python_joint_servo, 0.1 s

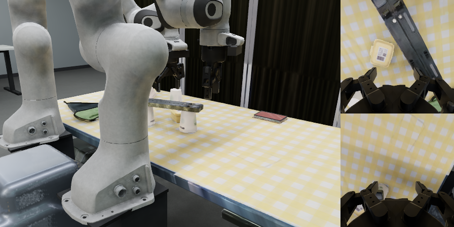R joints -6 -21 11 -160 6 139 23, 368 -222 168, 0 0 -100, -93 -37 0, 85. L joints -18 1 -9 -142 0 144 29, 422 37 136, 0 0 -100, -98 18 0, 85. Camera -360 -764 392, 67 68 -31, 71 -70 0
right.servo_j([-0.106, -0.364, 0.195, -2.786, 0.100, 2.426, 0.410])
right.gripper.move(0.085)
left.servo_j([-0.316, 0.018, -0.149, -2.483, 0.002, 2.505, 0.503])
left.gripper.move(0.085)

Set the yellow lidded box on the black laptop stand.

right.servo_j([-0.143, -0.466, 0.126, -2.831, 0.080, 2.365, 0.320])
left.servo_j([-0.323, 0.158, -0.152, -2.334, 0.044, 2.487, 0.684])
